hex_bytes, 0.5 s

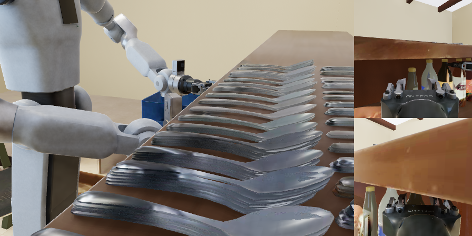R 207 252 782, 95 -7 32, 32 0 -95, 51. L 153 264 1117, 65 -7 -76, -76 0 -65, 51. Camera 494, 0 31 95, 100 0 0

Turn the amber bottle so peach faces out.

7FA8195177958017F27C78008008008008008007DE
